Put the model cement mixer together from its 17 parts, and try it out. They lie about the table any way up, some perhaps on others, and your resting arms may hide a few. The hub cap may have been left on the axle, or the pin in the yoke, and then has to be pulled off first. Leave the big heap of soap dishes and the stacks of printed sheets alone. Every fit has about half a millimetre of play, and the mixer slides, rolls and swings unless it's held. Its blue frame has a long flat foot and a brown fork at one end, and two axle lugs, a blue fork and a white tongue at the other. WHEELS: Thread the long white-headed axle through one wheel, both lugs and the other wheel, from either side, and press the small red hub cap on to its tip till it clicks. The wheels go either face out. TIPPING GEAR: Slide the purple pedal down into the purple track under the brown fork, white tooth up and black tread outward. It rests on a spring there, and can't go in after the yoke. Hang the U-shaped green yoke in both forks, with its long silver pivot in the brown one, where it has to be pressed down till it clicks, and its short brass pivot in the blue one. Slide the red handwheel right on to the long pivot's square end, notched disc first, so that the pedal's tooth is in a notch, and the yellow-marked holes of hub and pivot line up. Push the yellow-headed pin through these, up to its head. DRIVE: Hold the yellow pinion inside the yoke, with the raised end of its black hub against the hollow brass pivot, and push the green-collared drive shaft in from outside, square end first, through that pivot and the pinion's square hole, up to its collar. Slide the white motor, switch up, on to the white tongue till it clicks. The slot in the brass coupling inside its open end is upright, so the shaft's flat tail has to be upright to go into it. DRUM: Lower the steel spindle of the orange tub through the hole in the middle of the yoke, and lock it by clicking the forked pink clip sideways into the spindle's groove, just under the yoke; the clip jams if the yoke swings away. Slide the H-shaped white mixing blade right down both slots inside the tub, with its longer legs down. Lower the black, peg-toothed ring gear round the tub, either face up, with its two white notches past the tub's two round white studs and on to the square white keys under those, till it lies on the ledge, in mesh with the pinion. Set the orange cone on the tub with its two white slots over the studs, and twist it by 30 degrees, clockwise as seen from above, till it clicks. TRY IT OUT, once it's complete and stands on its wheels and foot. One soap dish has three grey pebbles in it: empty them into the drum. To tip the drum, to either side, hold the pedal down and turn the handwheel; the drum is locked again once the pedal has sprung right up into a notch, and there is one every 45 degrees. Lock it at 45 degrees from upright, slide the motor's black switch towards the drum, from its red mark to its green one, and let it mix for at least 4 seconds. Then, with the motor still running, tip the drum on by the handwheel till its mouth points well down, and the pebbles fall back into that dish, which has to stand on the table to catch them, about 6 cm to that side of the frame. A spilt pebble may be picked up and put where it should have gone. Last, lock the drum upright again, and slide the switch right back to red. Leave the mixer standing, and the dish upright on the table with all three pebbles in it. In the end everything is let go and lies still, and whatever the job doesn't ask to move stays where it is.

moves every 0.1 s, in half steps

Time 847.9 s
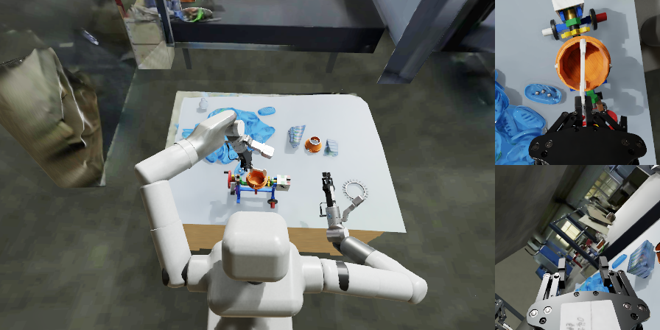C560 R585757383490465593560572534040e624735267 L500754391529595494471503404004e426677339

L501516496496504510500
L500508497497502506500e523488499
Le513488495
L497500503
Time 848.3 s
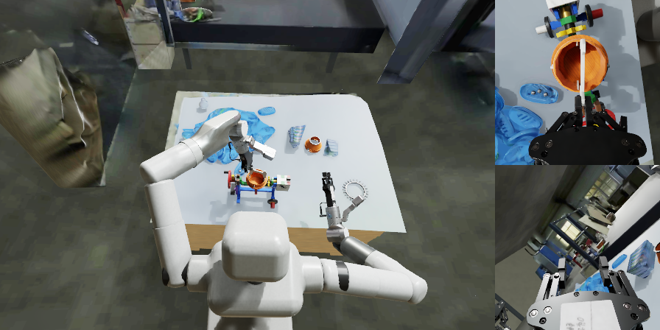C560 R585757383490465593560572534040e624735267 L500756390525597491469499405004e430676340

hold
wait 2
L497500500503498506500
L497500500505498510500
L499500499504500507500
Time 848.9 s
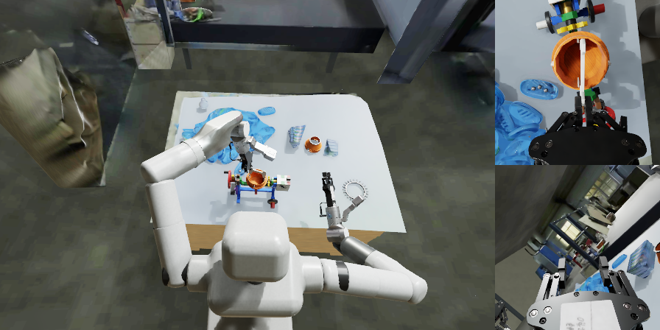C560 R585757383490465593560572534040e624735267 L500756390521597494470500404004e431675339

hold
hold
hold
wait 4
L500504500497498500500
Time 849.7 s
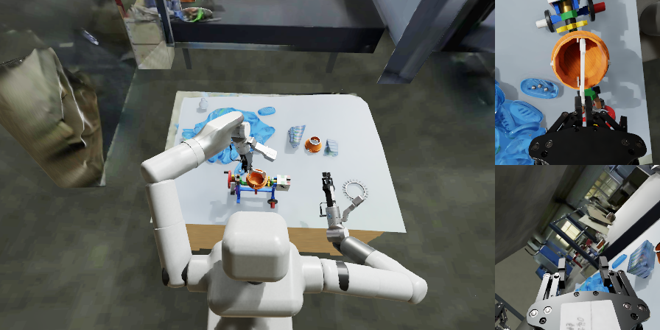C560 R585757383490465593560572534041e624735267 L500756390521598494471501404004e432675339

L500508500
L501514499
L503516497
L503518497
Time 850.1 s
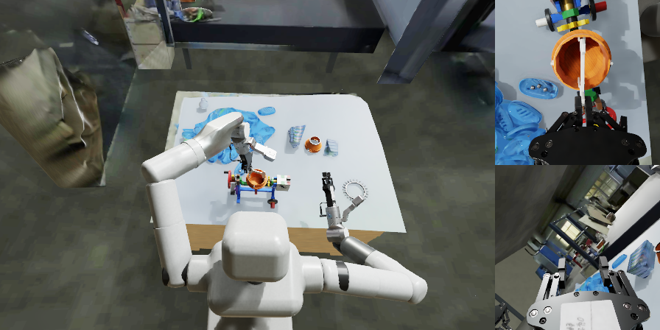C560 R585757383490465593560572534041e624735267 L499758391521598494471500404004e432675340

L501518496e506498500
L501518496e507496498
L501516499
L501514499
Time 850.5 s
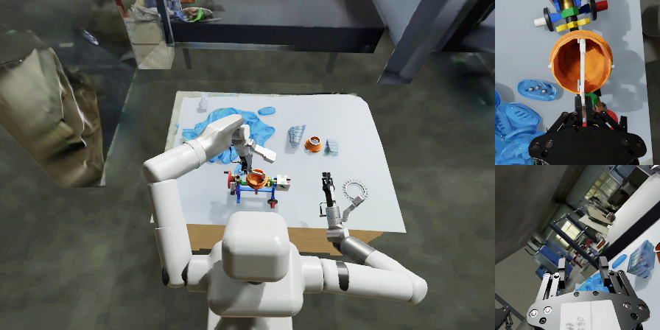C560 R585757383490465593560572534041e624735267 L499761390521598494471500404004e433675340

L503516497
L501512496
L500506497
L501504499
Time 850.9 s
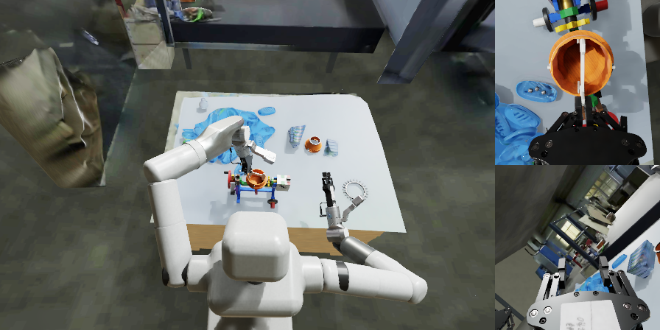C560 R585757383490465593560572534041e624735267 L499763390521598494471500404004e433676340

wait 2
L500504497
L500504497
L501502499
hold
L501512499
L500522497
L500520497
L500518497
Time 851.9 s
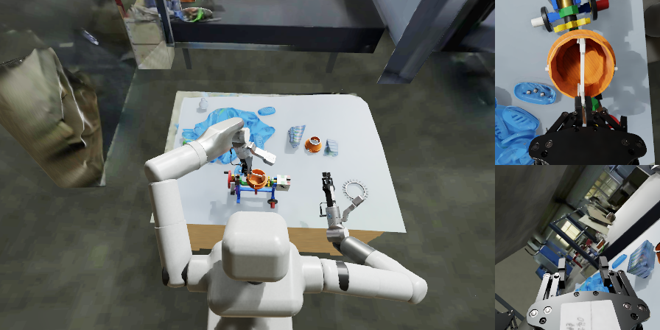C560 R585757383490465593560572534041e624735267 L500766390521598493471500404004e433677341

L501516499
L501518499
L501516499
L501514499
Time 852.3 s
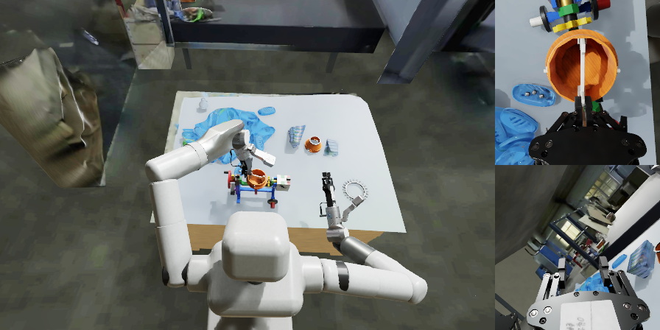C560 R585757383490465593560572534041e624735267 L499769390521598493471500404004e433679341

L500514497
L501510499
L501504499
hold
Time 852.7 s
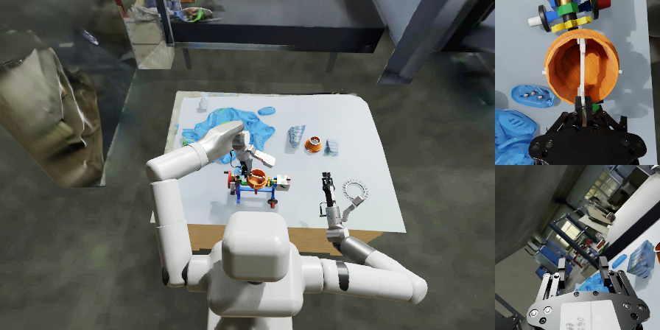C560 R585757383490465593560572534041e624735267 L499770390521598493471499404004e433679342

hold
L500498500500500500514
L500496500500500500510
L500496500500500500506
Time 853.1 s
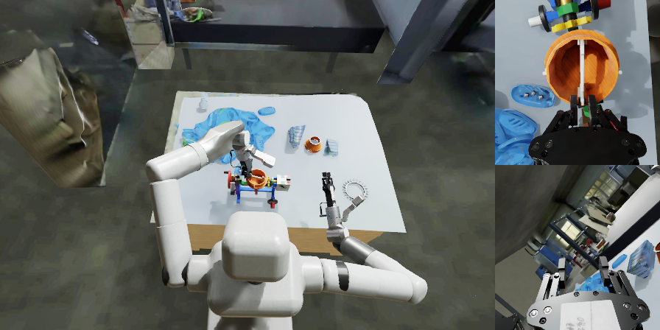C560 R585757383490465593560572534041e624734267 L499770390521598493471500404014e433679342

hold
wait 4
R503498520488496492500 L494472500
R507496539475490482500 L489446503
R513490545472488477469 L486434509503492494500
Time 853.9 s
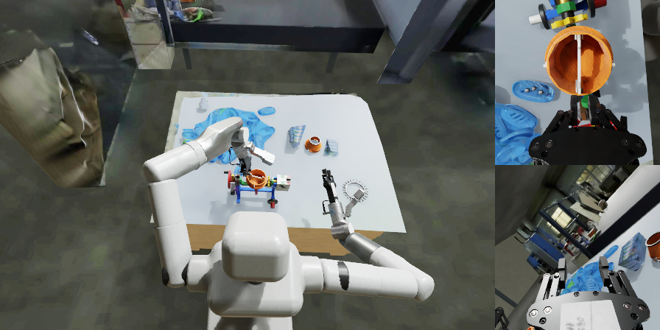C560 R587758389484477596564572528036e626727269 L498763390521598493472499404014e431676340

R517492541474488478469 L486438509505486491500
R524498536473488480478 L473456505507476487527
R531504534471488478495 L466470501507470484527
R538510530471488478500 L449484499507468481519
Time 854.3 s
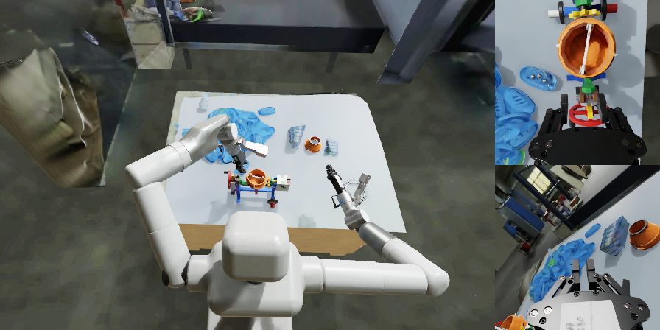C560 R591760396473502596572567519009e628713270 L492755391530595502490505401038e419674334

R543512527471488478500 L442488497507468481500
R547516520474490478500 L431492495505468483500
R550516517477492481500 L428496495505470483500e401538451
R534512510484494488500 L448500497502480489500e430534464
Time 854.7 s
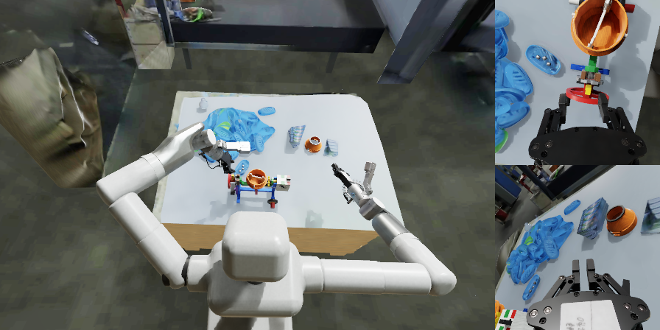C560 R599764399468524592579560512009e628708271 L479754391539591513512509401040e401677325

R534512510484494488500 L449502496502482489500
R536522506480492486500 L440504496504478487500
R538516509484496488500 L438504496504478487500
R538518506484494488500 L438506496504478487500
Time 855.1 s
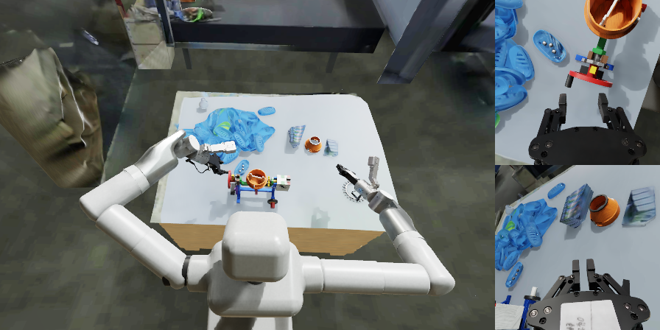C560 R606769400466539586584554509009e628710271 L468754391544587522526511404040e390684316

R538524503480492486500 L432506496504476487500
R540518505483494489500 L435508496502478489500
R538518503484494488500 L435508496505478489500e453554442
R541526500481494488500 L429510496505476489500e454562435
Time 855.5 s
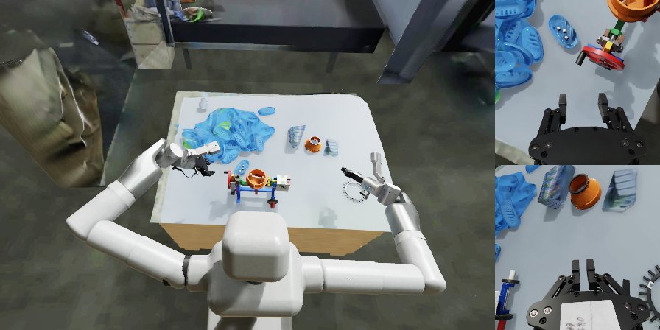C560 R614775399466555576589545506009e627718272 L455756391546583532542511410040e380692305

R535520500483494489500 L438510496504478487500
R537522499483494489500 L439510498504478487500
R541528495480492486500 L432510496505474486500
R532524498484494491500 L443510496504478487500
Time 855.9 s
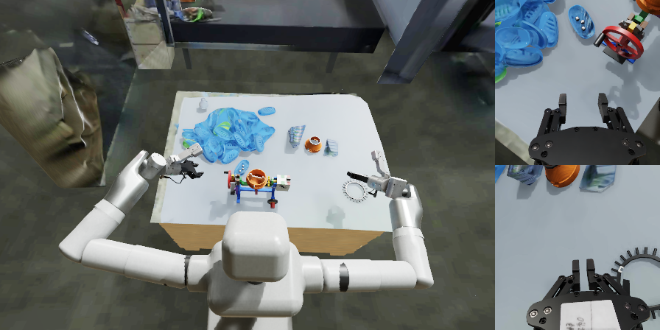C560 R622782397469569565593537505009e626726277 L442758390548577542557509418040e374702292

R534526496483494489500 L445510497504476487500
R542540485474490484500 L436510498507470484500
R525524494484494491500 L457508496502480489500
R525520494484494491500 L467506497502480489500
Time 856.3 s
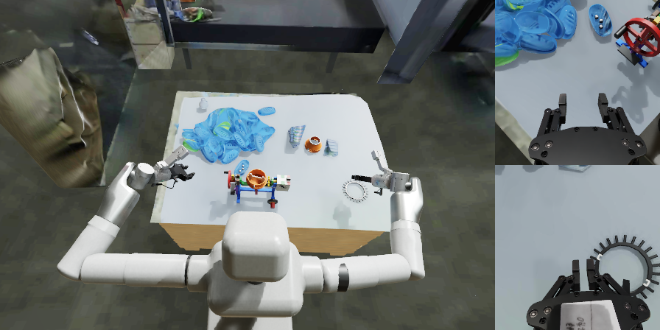C560 R629788394473580553596529505009e625729284 L432759390547572552570506429040e372711282

R536540479474490484500 L462506500505472486500
R539546473471490481500 L462508497507466481500
R535542472473490482500 L477508495507468481500
R532544467471488481500 L491506495504482490500
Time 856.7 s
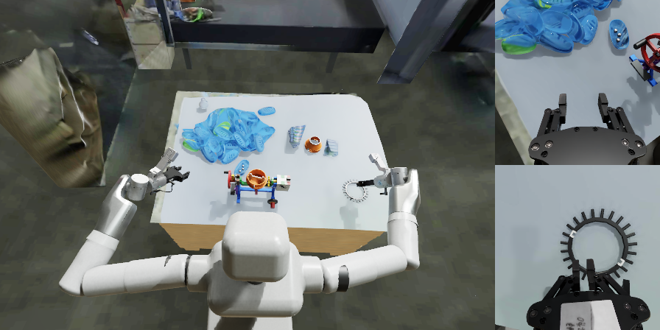C560 R638797387481593533598517508009e623728292 L426760390542564564584500445040e372717273

R527544465471488481500 L498504496500494497500
R512526481483494489500 Le499492501
R508522480484494491500
R510526471481492488500
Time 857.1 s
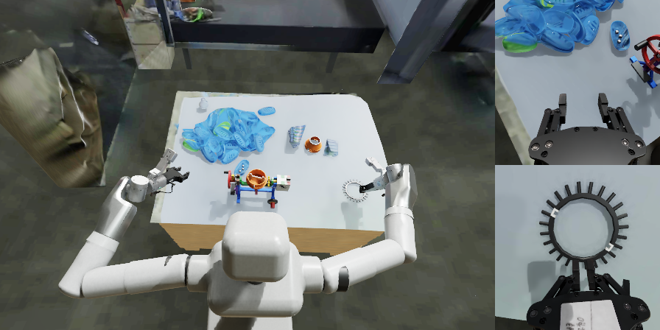C560 R642804382489598518599509511009e622727297 L426760390541564565585499447040e373717272

R508528474480492489500
R502516486489496495500
R500512489491498495500
R501514484490496493500
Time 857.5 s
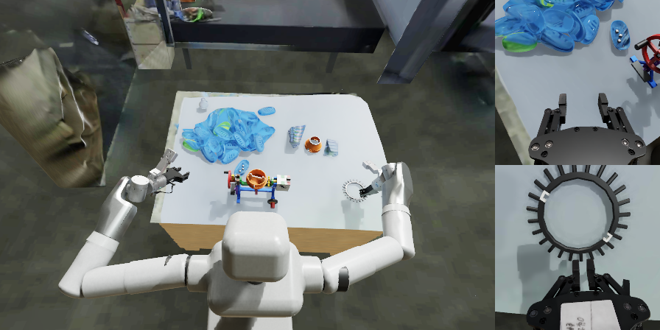C560 R643807378494599509599504513009e621727299 L426760390541564565585499447040e372717272

R498514484491494495500
R497512489493496496500
R498510487493498496500
R497510489493498496500e500488506
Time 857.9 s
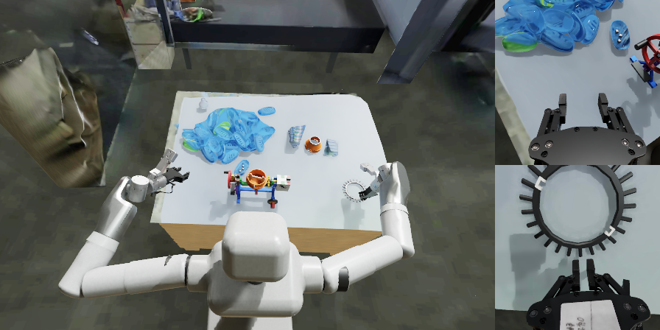C560 R643809375497600504599502515009e621726300 L426760390541564565585499447040e372717272

R498510490493496496500e499486507
R502506489493496493500
R500504494
hold
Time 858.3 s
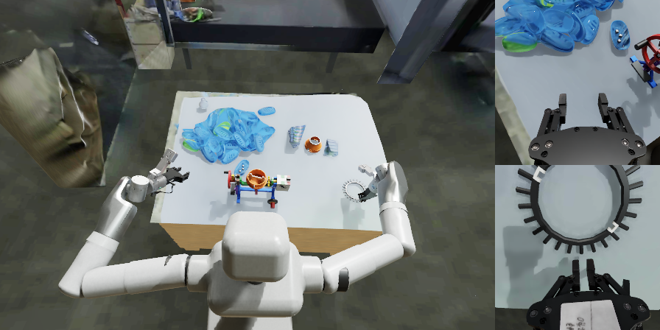C560 R643810373500600500599500516009e621725301 L426760390541564565585499447040e372717272

hold
hold
R499512499
R499522499
R499518499
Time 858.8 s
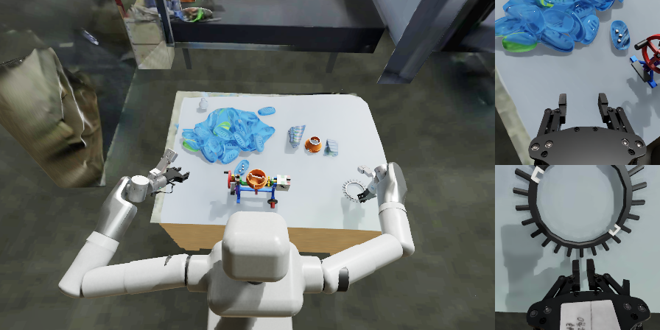C560 R643813373500600500599500517009e620726301 L426760390541564565585499447040e372717272

R499516499
R499516501
R497516500
R497510500
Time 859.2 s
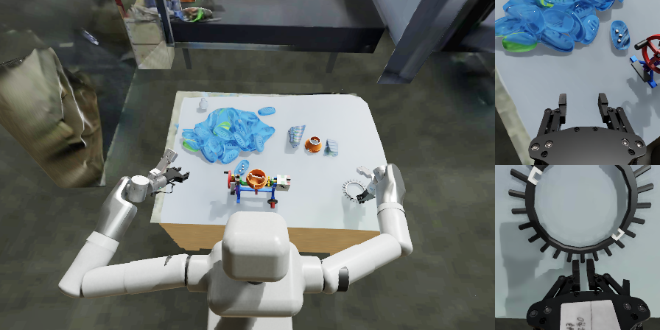C560 R643815373500600500599500517009e620727302 L426760390541564565585499447040e372717272

R499508499
R500508500
R500510500
R499510501
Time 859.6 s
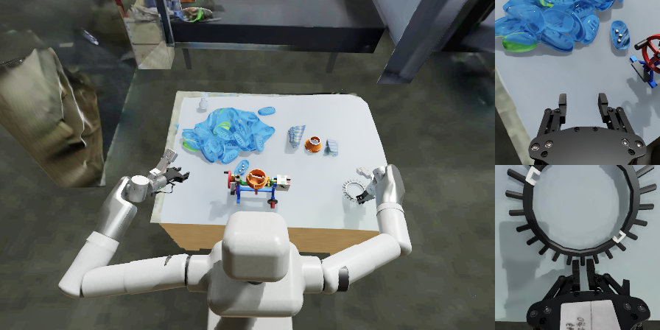C560 R643817373500600500599500517009e620728302 L426760390541564565585499447040e372717272

R499510499
R499510499
R500506500e500492503
Re500492503
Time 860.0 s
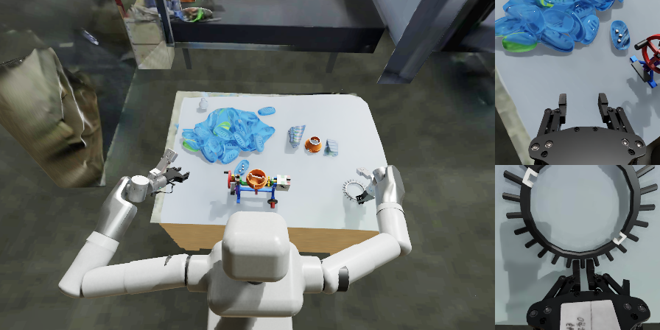C560 R643818373500600500599500516008e619728302 L426760390541564565585499447040e372717272

R499504499
R499504499
R499504499499498501493
R499504499499498501493
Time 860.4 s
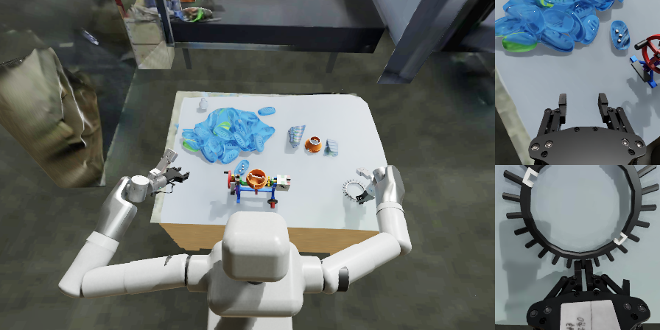C560 R643818373500600500599500517005e619727303 L426760390541564565585499447040e372717272

hold
hold
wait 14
R499484499
R499466499
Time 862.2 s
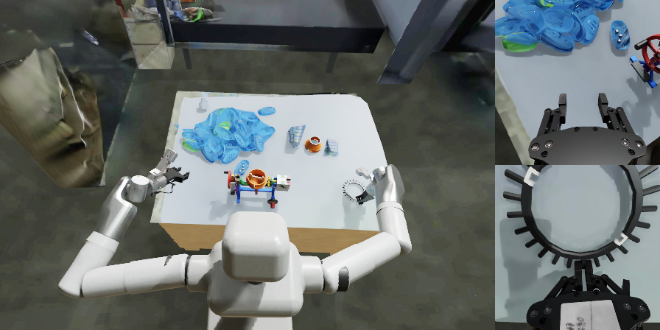C560 R643816373499600499598501517004e620726303 L426760390541564565585499447040e372717272

R501454501
R503452503
R503470503
R503486503
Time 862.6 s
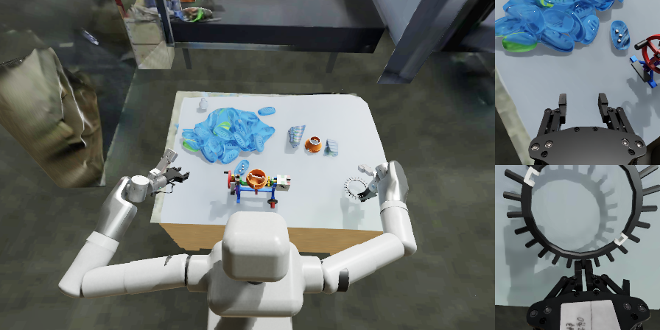C560 R643810373499600499598501517004e621723301 L426760390541564565585499447040e372717272

R503496500
R503496500
R503496500
R503496500
R501496501
R503496500
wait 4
R500488503508490488497
R500478503513480477497
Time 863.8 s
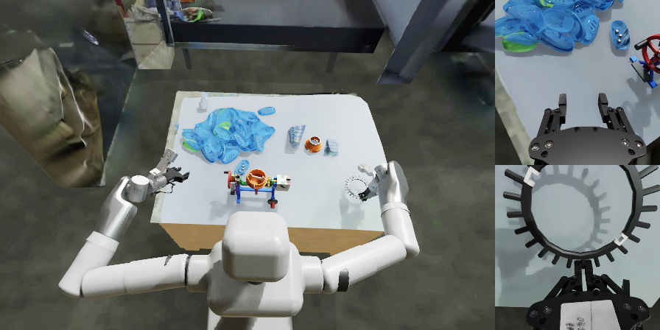C560 R644808374506600503597494521004e622723298 L426760390541564565585499447040e372717272

R496474499513474474497
R494474497513474474497
R491474497515474476497
R491474497515474476497
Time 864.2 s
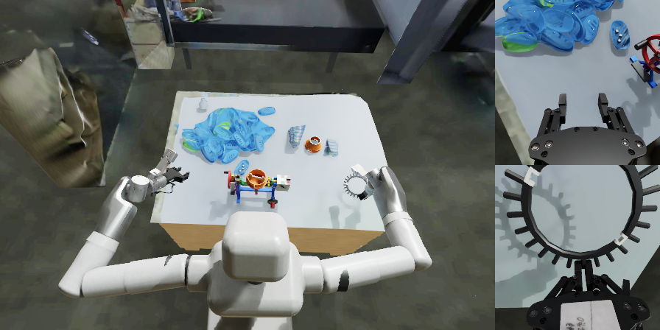C560 R643802374523596516589473537004e626720287 L426760390541564565585499447040e372717272

R490474499512474476497
R487474499513472477497
R486472500515472476497
R487472496515474476497
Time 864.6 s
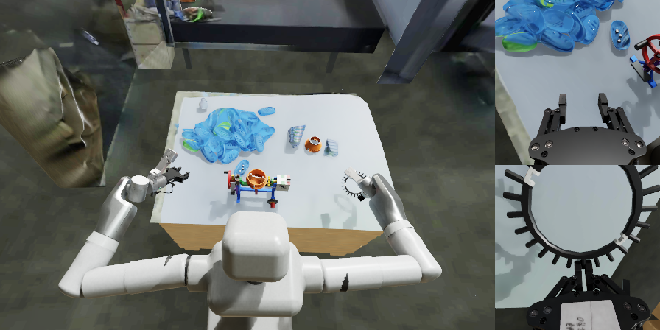C560 R641796375535588532574453548004e627716279 L426760390541564565585499447040e372717272

R483472498513472477497
R481474496513472477497
R480474498515472478497
R479474496515472478497
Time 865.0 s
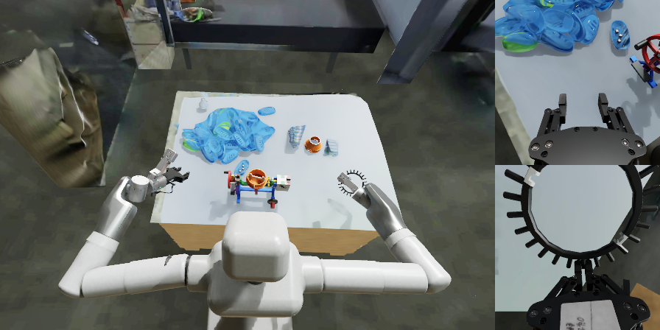C560 R638789376541577549554436555004e628712271 L426760390541564565585499447040e372717272

R479472496513472477497
R474472495512472478497
R472472495514472480497
R472472495514472480497
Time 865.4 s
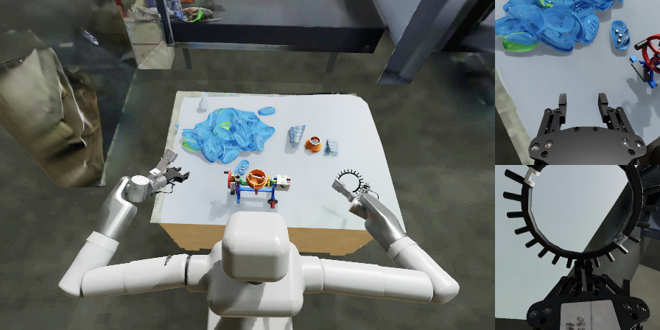C560 R633782376541564566531423555004e627707264 L426760390541564565585499447040e372717272

R469474495512470478497
R469472498511470480497
R465472497511472480497
R463470498512472478497
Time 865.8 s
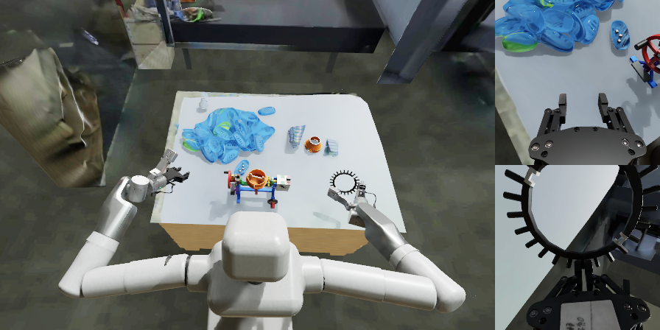C560 R626775377534550579507415551004e626702259 L426760390541564565585499447040e372717272

R458472498511470480497
R460472498511470480497
R458470498511470480497
R455472498509470479497
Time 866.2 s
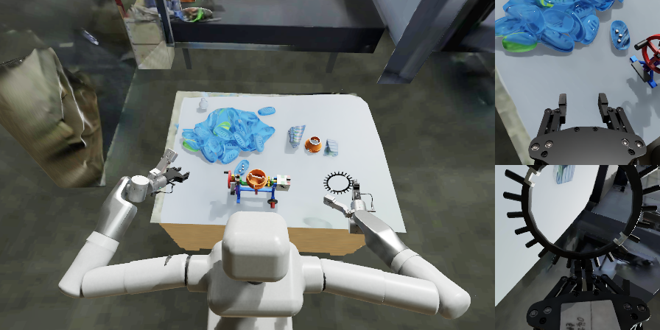C560 R618768378522538590482411542005e625698256 L426760390541564565585499447040e372717272

R452472499509470479497
R450470500509472479497
R448470500509472479497
R445468500509470479497
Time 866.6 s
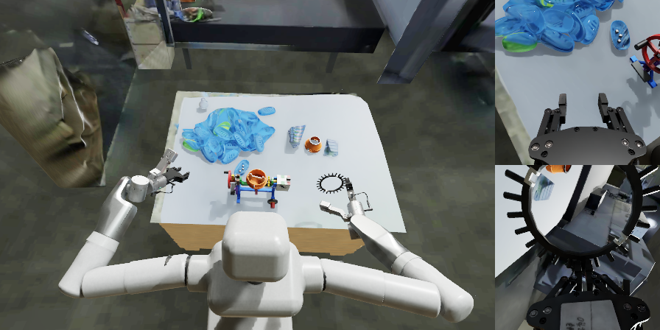C560 R607761378508529595460413530005e624695255 L426760390541564565585499447040e372717272

R445470500509470479497
R443470502509472479497
R439470503509472479497
R436470503509470476497
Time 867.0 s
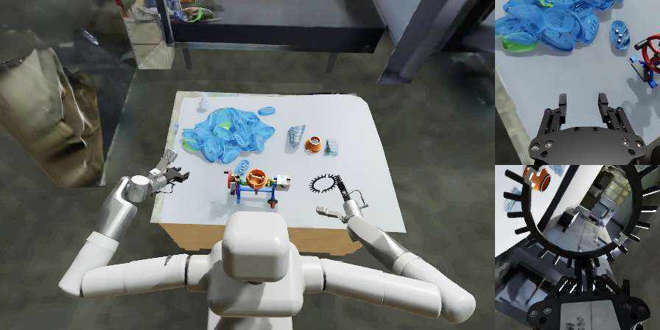C560 R595754379491522597441420513005e623693254 L426760390541564565585499447040e372717272

R442474503508472477497e497486509
R452480501507478481497e499488510
R460484501505482486497
R477492501503490494497
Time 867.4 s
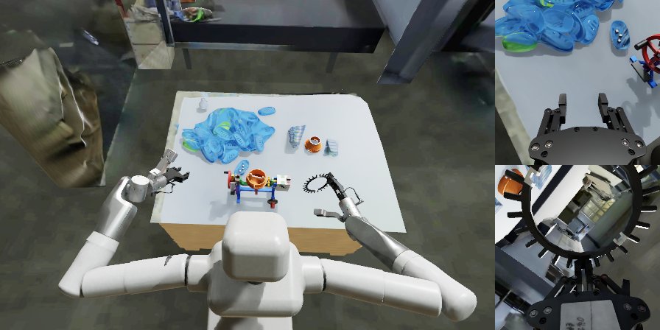C560 R586750379480519596431428500005e623691255 L426760390541564565585499447040e372717272

R483494500503494494497
R477494501503492491497
R477492501504492493497
R480494501503492494497
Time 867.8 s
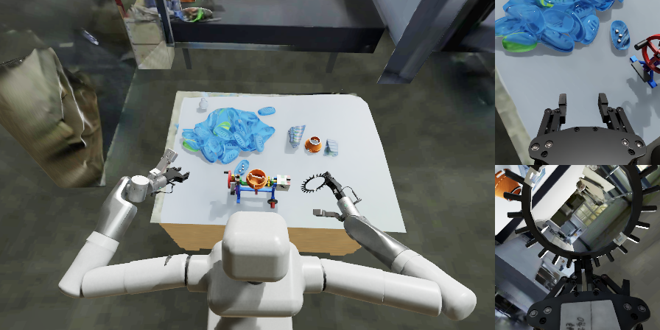C560 R582748379476518595427432495005e623691256 L426760390541564565585499447040e372717272

R483496500501494496497
R484496502501494496497
R484498499501494496497
R486498500501494496497
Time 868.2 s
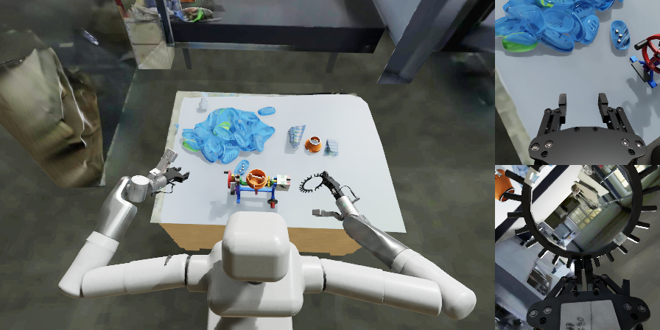C560 R579747379473518595425434491005e623692256 L426760390541564565585499447040e372717272

R489498500
R494500500
hold
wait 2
R469492501504488490497
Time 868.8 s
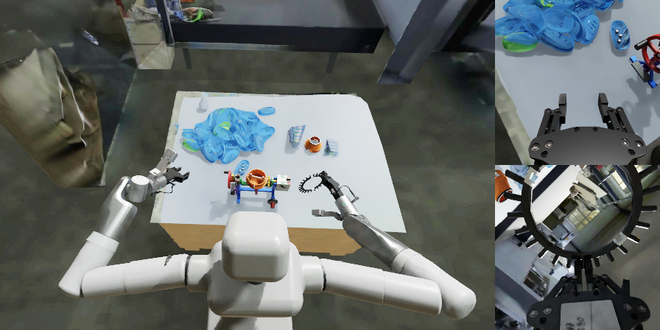C560 R577747379471518594424436488005e623692256 L426760390541564565585499447040e372717272

R442482503509476479497
R431476503512472476497
R432476505512472476497
R431478503512472476497
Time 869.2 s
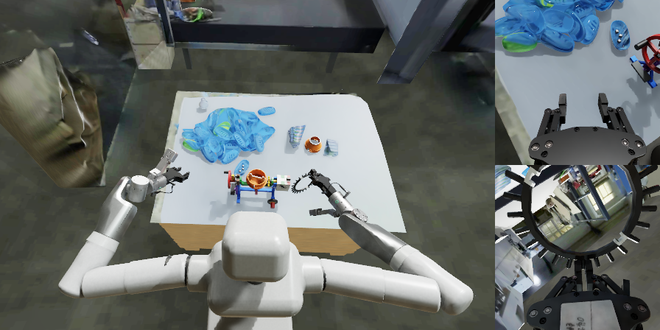C560 R564743380456517588418452468005e625695259 L426760390541564565585499447040e372717272

R432480505512474476497
R434482506512474476497
R434482506512474476497
R435482508512474476497
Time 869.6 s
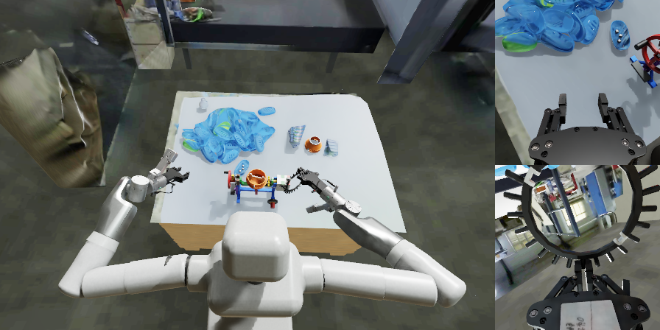C560 R550741380443521579419471449005e626701263 L426760390541564565585499447040e372717272

R435482508512472476497
R437482506513472477497
R437484506513472477497
R439488506511472477497
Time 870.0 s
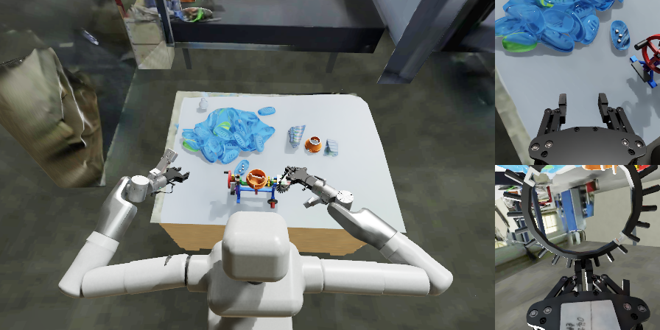C560 R537739380432527568428490432005e628712272 L426760390541564565585499447040e372717272

R439488506512472478497
R441488507512474478497
R439492506511472477497
R442492506511472477497
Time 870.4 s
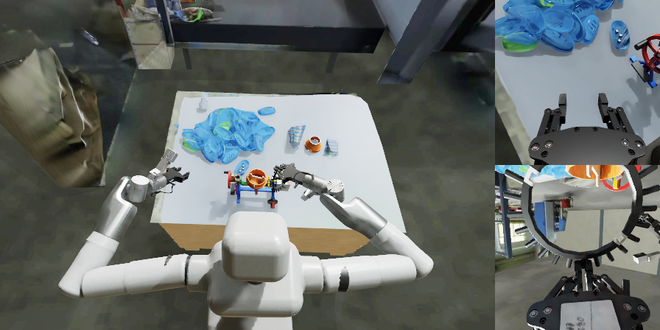C560 R525739381425536556442507419004e626723284 L426760390541564565585499447040e372717272

R444494507509472476497e473552579
R446498504508472474497e468540583
R448496506508472477497
R451502506506474476497
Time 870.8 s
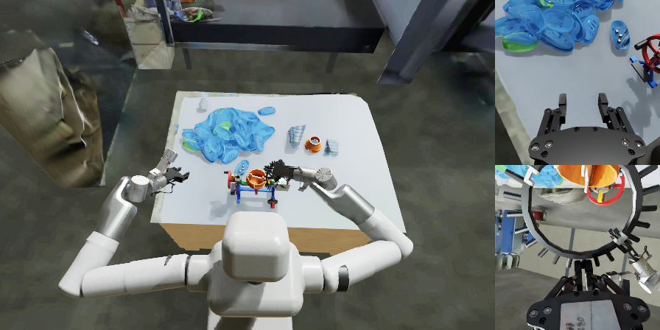C560 R515741381423548543462520410004e620730300 L426760390541564565585499447040e372717272

R452508504505474474497
R453510503503474473497
R458512504502474472497
R459514505501474470497e464440570
